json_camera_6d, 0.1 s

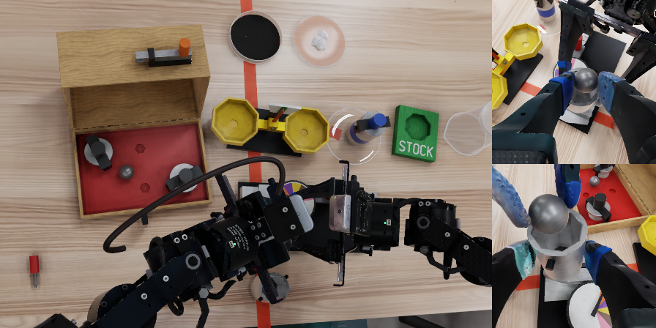R 48 75 794, -97 -3 23, 8 -97 21, 40. L 55 70 748, 63 -18 76, 40 91 -12, 21. Camera 873, 20 -20 -96
{"right": {"position": [0.048, 0.075, 0.794], "rotation": [-0.214, -0.227, -0.950, 0.079, -0.974, 0.214], "gripper": 0.040}, "left": {"position": [0.055, 0.070, 0.748], "rotation": [0.665, -0.379, -0.643, 0.405, 0.907, -0.115], "gripper": 0.021}}

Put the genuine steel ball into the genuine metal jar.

{"right": {"position": [0.048, 0.075, 0.794], "rotation": [-0.214, -0.228, -0.950, 0.078, -0.973, 0.216], "gripper": 0.000}, "left": {"position": [0.053, 0.069, 0.750], "rotation": [0.672, -0.378, -0.637, 0.405, 0.908, -0.111], "gripper": 0.035}}
